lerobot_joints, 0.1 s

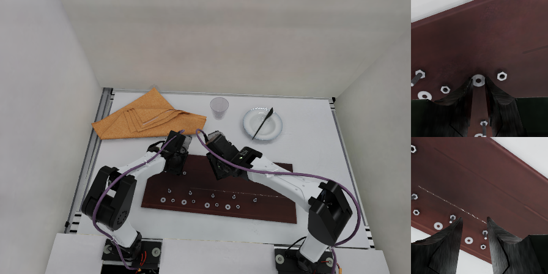R joints 51 101 81 -41 12 18, 279 1 124, 45 25 -86, 49 -87 1, 31. L joints -22 96 54 -23 -1 -4, 316 176 24, 39 -14 -91, -31 -95 1, 19. Camera -102 37 995, 51 3 -86, 5 -100 0
{"right_j1.pos": 51.0, "right_j2.pos": 101.2, "right_j3.pos": 81.4, "right_j4.pos": -40.8, "right_j5.pos": 11.8, "right_j6.pos": 18.0, "right_grip.pos": 33, "left_j1.pos": -22.0, "left_j2.pos": 96.1, "left_j3.pos": 53.8, "left_j4.pos": -22.6, "left_j5.pos": -1.1, "left_j6.pos": -3.8, "left_grip.pos": 20}

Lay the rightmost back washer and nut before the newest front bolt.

{"right_j1.pos": 51.3, "right_j2.pos": 103.2, "right_j3.pos": 83.3, "right_j4.pos": -40.9, "right_j5.pos": 11.2, "right_j6.pos": 17.7, "right_grip.pos": 34, "left_j1.pos": -20.5, "left_j2.pos": 90.9, "left_j3.pos": 57.0, "left_j4.pos": -31.9, "left_j5.pos": -1.5, "left_j6.pos": -3.9, "left_grip.pos": 6}
